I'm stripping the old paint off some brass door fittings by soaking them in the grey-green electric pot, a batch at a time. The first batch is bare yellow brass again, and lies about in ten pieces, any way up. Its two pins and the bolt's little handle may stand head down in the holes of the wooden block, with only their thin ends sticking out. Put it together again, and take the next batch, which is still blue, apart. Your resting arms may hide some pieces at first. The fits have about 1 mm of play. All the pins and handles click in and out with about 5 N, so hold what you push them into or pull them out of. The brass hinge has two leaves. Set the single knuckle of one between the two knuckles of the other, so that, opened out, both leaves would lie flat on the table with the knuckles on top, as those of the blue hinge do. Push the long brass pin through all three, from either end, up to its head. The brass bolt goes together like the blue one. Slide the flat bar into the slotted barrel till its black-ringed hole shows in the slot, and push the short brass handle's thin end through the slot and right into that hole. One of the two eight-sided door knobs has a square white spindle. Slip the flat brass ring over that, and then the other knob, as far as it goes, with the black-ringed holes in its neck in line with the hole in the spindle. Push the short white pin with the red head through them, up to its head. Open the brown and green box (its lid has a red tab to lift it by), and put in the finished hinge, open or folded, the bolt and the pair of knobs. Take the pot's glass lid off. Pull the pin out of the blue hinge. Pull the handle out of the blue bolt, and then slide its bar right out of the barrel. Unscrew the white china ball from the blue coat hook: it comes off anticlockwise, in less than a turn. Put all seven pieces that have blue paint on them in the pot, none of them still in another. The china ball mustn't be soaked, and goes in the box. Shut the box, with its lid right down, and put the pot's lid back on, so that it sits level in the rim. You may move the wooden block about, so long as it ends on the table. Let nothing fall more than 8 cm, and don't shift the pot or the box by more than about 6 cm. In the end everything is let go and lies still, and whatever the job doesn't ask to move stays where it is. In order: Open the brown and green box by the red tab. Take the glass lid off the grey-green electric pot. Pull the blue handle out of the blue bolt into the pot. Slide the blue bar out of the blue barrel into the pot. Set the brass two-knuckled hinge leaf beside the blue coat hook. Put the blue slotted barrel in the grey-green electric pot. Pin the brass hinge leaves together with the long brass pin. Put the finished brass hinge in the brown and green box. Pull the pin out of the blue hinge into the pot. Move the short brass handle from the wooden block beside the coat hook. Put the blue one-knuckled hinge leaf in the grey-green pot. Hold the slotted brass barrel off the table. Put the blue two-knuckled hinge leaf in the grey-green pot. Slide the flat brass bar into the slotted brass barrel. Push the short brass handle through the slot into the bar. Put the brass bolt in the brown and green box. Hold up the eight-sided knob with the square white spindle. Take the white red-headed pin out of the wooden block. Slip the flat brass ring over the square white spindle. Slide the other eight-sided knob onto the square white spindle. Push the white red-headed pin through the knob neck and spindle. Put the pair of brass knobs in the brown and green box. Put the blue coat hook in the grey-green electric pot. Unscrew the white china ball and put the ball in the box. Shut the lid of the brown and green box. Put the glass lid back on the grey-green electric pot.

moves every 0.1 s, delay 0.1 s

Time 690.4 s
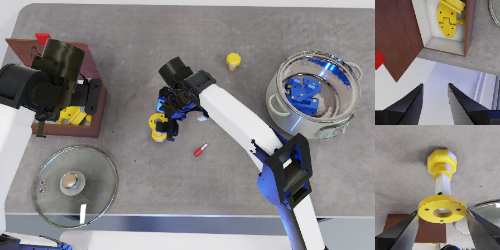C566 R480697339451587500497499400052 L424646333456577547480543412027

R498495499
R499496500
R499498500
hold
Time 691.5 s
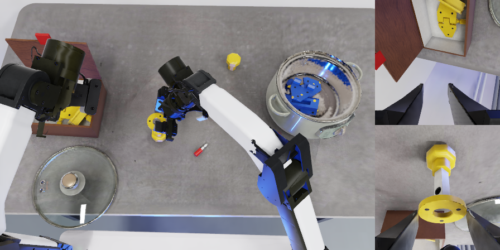C566 R479696339450587500497499400052 L424646333456577547480543412027

R500510500
R500511500
R501511500
R501508500
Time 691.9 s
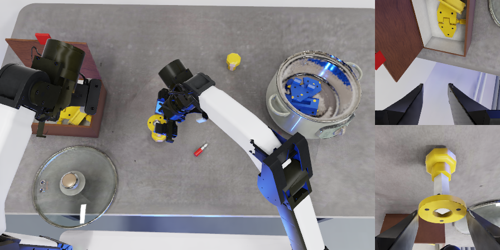C566 R479698339450586500497499400052 L424646333456577547480543412027

R500506500
R501505500
R501505500
R501506499
R501505500
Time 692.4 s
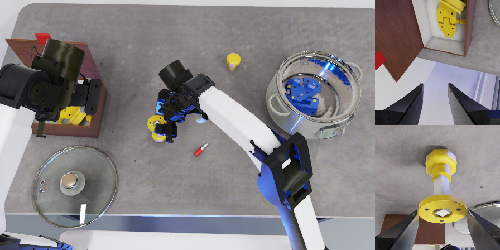C566 R479699339450586500497499400052 L424646333456577547480543412027

R501504500
R500503500
R500502500
hold
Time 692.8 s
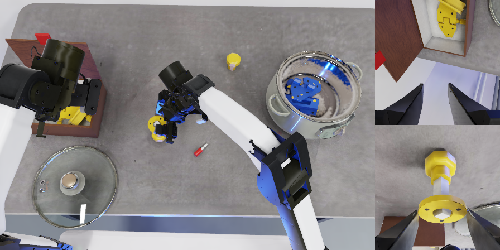C566 R479700339450587500497499400052 L424646333456577547480543412027

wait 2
R500508500
R501514500
R500514501
R500510502
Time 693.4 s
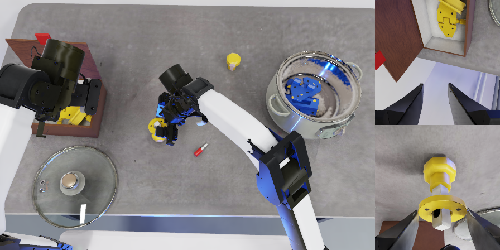C566 R479704339450587500497498400052 L424646333456577547480543412027

R500508501
R500508501
R500508501
R500507501
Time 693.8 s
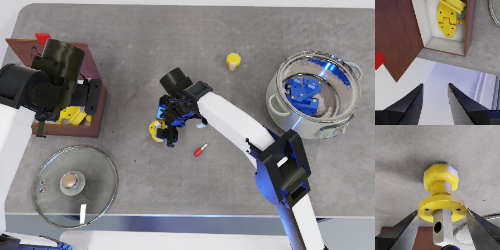C566 R479707339450587500497498400052 L424646333456577547480543412027

R500505500
R500504500
R500504500
R500502500
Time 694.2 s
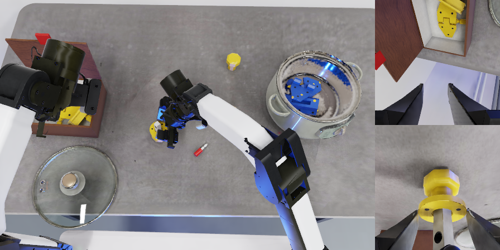C566 R479709339450587500497498400052 L424646333456577547480543412027

hold
hold
hold
R500500500501500501514
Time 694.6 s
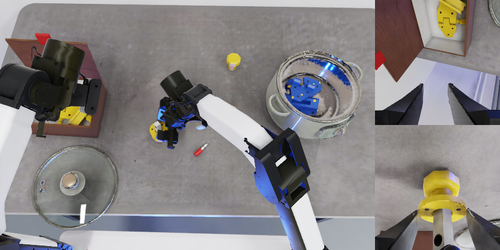C566 R479710339450587500497498400052 L424646333456577547480543412027

R500500500501500501512
R500499500500500500510
R499497501
R499497501
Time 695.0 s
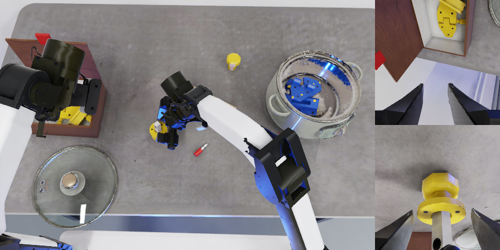C566 R479710339450587500497498400062 L424646333456577547480543412027

hold
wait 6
R505493500 L508504505503499496500
R509486500 L517507510506498492500
R514476501 L527511515509496486500
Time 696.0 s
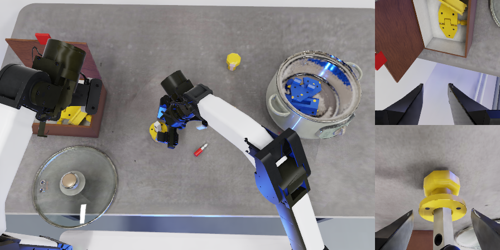C566 R479709339450586500497499400062 L424646334457577548480543412027

R516471501 L532512518511495483500
R519468503503500501500 L533513518511495483500
R521467505505500501500 L533512517510495483500
R517475504504500500500 L525508512507495487500
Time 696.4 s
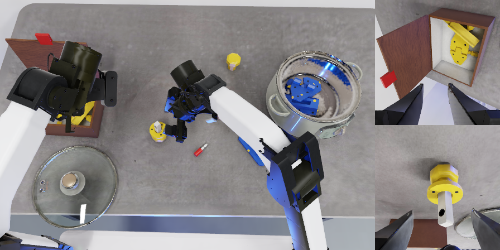C566 R486698340449586502497501400062 L436651340470578555494556418027

R519479505505500500500 L523507510506496487500
R522476506506501500500 L524507509506496487500
R525471509508501500500 L526508510506496486500
R526472508508501499500 L527508510506496486505
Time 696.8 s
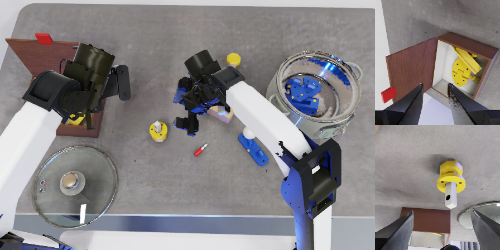C566 R493688343448585509496508400062 L445653343479577560506562422027

R526474505508501499500 L527508509506496485505
R527473505509501499500 L528507508506497485500
R528473505509501499500 L529506508505497484500
R529473503509502498500 L530506507505496484500
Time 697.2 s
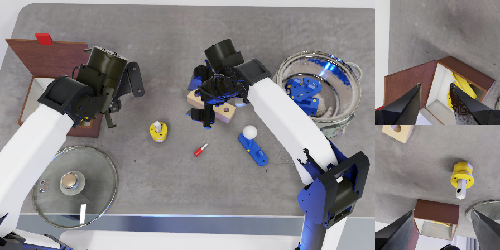C566 R502677345448583519494518402062 L454657346489576564519565426031

R527475502509502498500 L528506506504496485500
R526476501509501498500 L532509506504496483500
R527477500508501498500 L536511506504496480500
R519485500505501498500 L528508505503498485500
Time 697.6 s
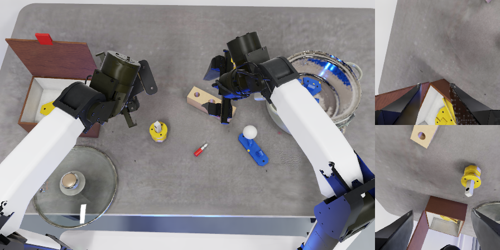C566 R512667346450581529493529405062 L465660347501574567534563430031

R509495500503501498500 L525511504502498486500
R502501499 L527518504502497485500
L528520503502497485500
L527521502502498485500
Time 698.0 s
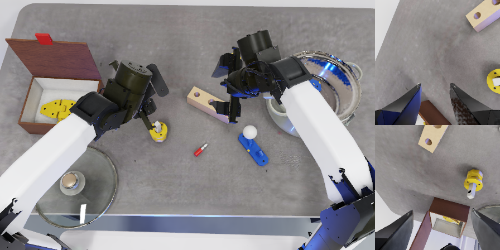C566 R515664346451581531492532406062 L474666348512572568545557431031

L526523501502498485500
L528527500501498485500
L527528497500498484500
L525528494500498483500
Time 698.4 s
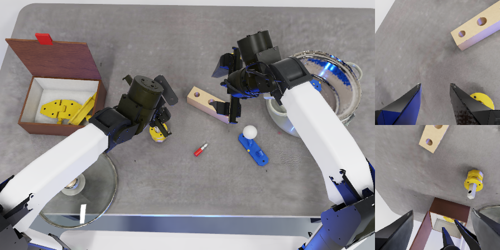C566 R516664346451581532492533406062 L482675347521570568554550432031

L524527493500498483500
L524527490500499483500
L522527486500499483500
L520524486499499484500
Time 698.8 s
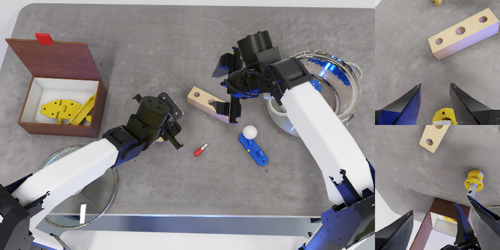C566 R516664346451581532492533406062 L491689342534566567563537432031

L518522483499499483500
L515522480498499482500
L514520480498500484500
L511517478497500484500
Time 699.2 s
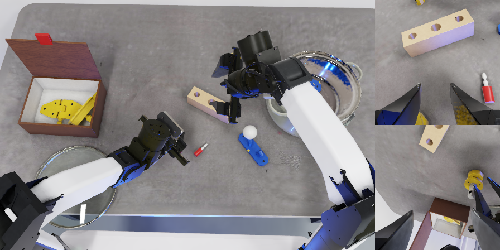C566 R516664346451581532492533406062 L495698335544562565568524431031

L509516475497500483500
L507515475497500484500
L507510480497500486500
L506506484498500488500
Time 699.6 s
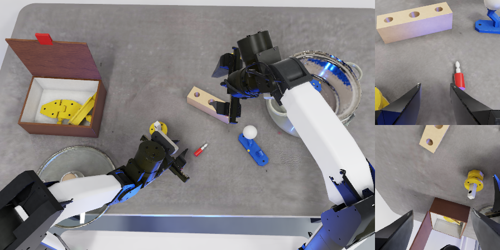C566 R516664346451581532492533406062 L498707326554557562571508430031

L505506486498500490500
L504505488498500492500
L503503492499500493500
L504503496499500495500
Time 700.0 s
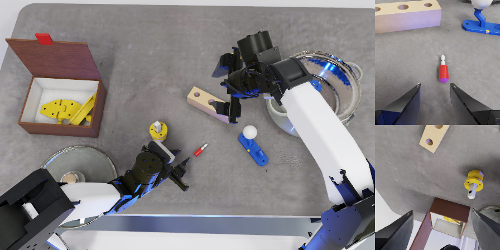C566 R516664346451581532492533406062 L499710320561553559571498429031

L505504499499500496500
L506504500499500497500
L506503500500500496500
L507502500500500496500
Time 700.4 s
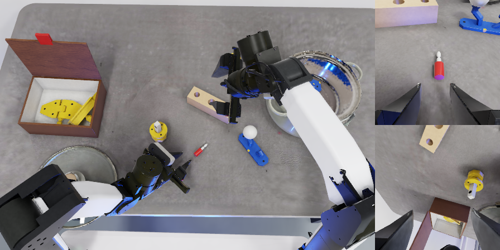C566 R516664346451581532492533406062 L501712319563552558570494429031

L505501500500500497500
L503500500
L502498501
L501498501
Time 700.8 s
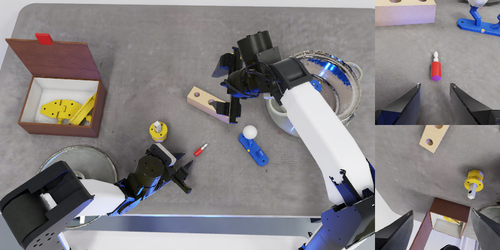C566 R516664346451581532492533406062 L502713319564551557570492429031

L501498500
hold
hold
hold
hold
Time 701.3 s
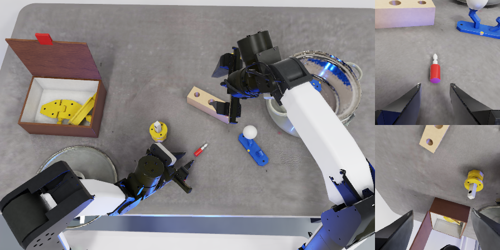C566 R516664346451581532492533406062 L502713319565550558570491429031

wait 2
L506506506503500502500
L512510510505501504500
L513509512506501505500
L510504511506501504500
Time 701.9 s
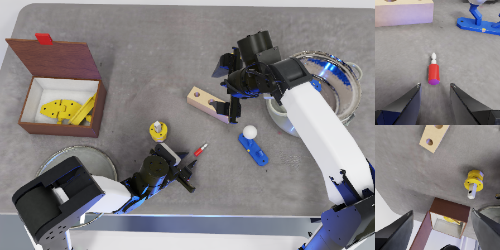C566 R516664346451581532492533406062 L505716320564550558569494428031

L508504510504500503500
L507504508
L506503507
L503502505
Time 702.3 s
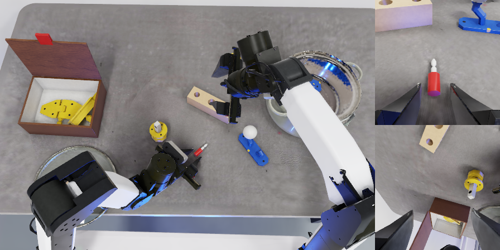C566 R516664346451581532492533406062 L508718323563550560569499428031

L503502505
L504503505
L505503507
L504502506
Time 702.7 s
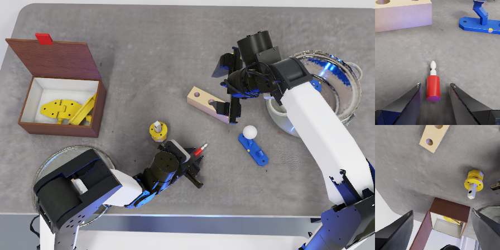C566 R516664346451581532492533406062 L510719325563550560569499428031

L502501504
L500500503
L499500502501500500469
L500500502501500500469
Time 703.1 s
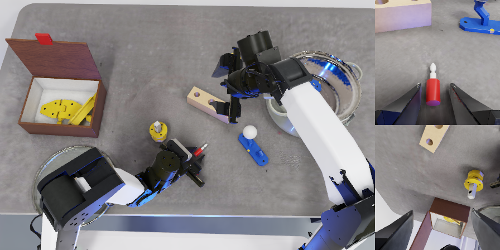C566 R516664346451581532492533406062 L511719325563550560569499428025

L500500502500500500482
L500500501500500501488
L499501500500500501488
L500501500500500500488
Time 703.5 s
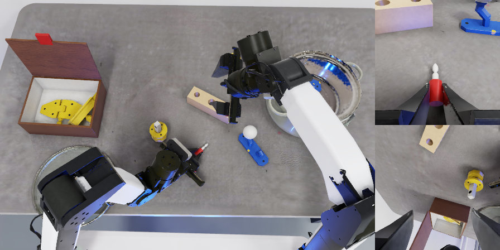C566 R516664346451581532492533406062 L511719326563549560569499428014

L500500500
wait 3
L500494500
L501488500
L507482502501500501490
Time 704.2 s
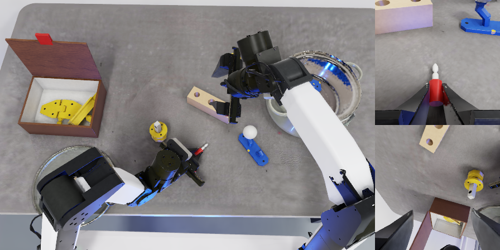C566 R516664346451581532492533406062 L511719326563550560569500428014

L514480503501499501490
L517489503501498502490
L516498502501498502490
L511503502
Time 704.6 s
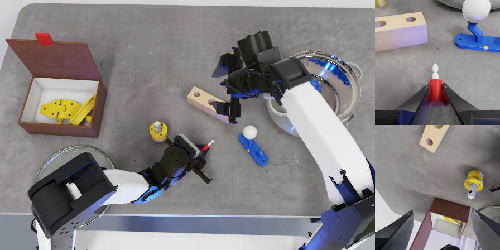C566 R516664346451581532492533406062 L516713327562549561570502428014

L506506501
L503507502
L502507501
L503504502
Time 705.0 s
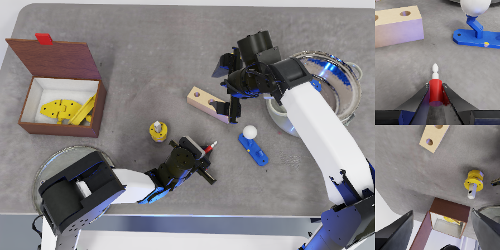C566 R516664346451581532492533406062 L517716327560551561570503429014

L503502502
L503503502
L502504502
L502502501
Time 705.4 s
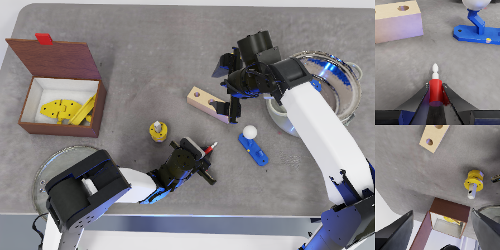C566 R516664346451581532492533406062 L518718327560551561570503429014

hold
L501499501
L501499501501499500514
L501499501500499500514
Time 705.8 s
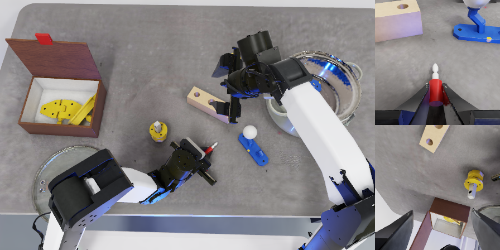C566 R516664346451581532492533406062 L518719327560550562570503429014

L501499501500499500512
hold
hold
hold
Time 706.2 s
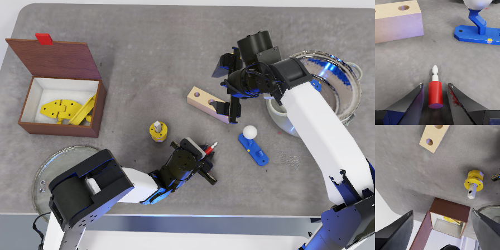C566 R516664346451581532492533406062 L518719327560550562571503429026

hold
hold
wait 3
R501504507503497497500
R502508513506494494500
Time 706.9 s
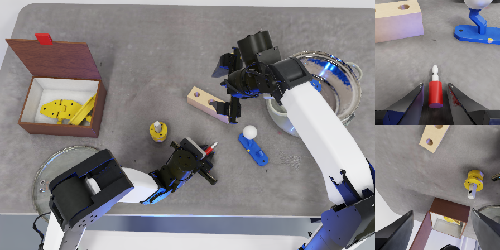C566 R516664346452581532493533406062 L518719327560550562571503430026

R504512520510492490500
R506512524513491488500
R507513526514490487500
R507513527514489487500
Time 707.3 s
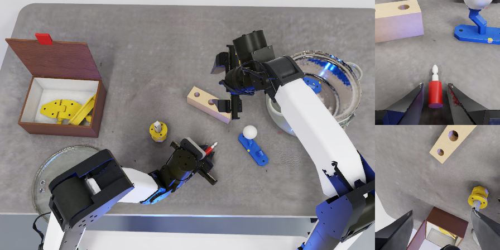C566 R517669352458583537507543410062 L518719327560550562571503430026

R507514527514489486500
R508513527514489485500
R508514526513489484500
R509515526512489483500
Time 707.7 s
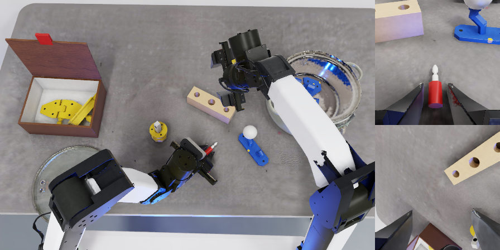C566 R520674361466583544527554420062 L518719327560550562571503430026

R509514525512489483500
R510512525512489483500
R510512525511489483500
R510514525510489483500
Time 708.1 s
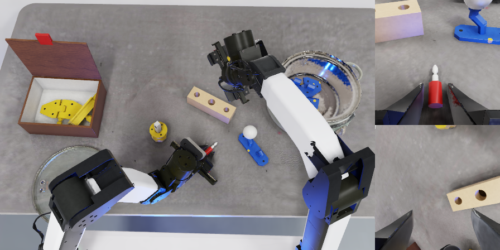C566 R523680368477583551549555433062 L518719327560550562571503430026

R510513524510489482500
R511511524510489482500
R511511523509489481500
R511512523509490481500
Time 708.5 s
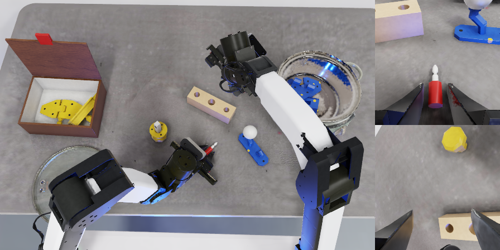C566 R526686376487581557569548446062 L518719327560550562571503430026

R511512522508490481500
R512512521507490481500
R513513520506490480500
R512512520507491480500
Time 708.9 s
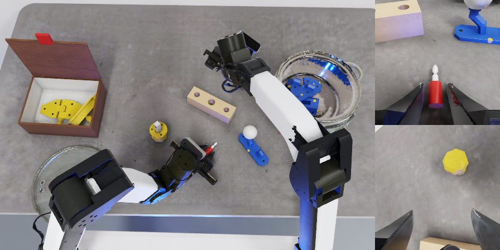C566 R530691382498579561585534460062 L518719327560550562571503430026

R512511520506491480500
R512512519505491480500
R512514518504492482500
R511511518504494485500
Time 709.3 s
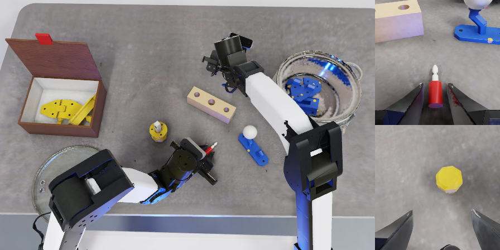C566 R534696388508575566595514472062 L518719327560550562571503430026

R508508516503496489500
R506507513502498493500
R504506511502499496500
R503506510
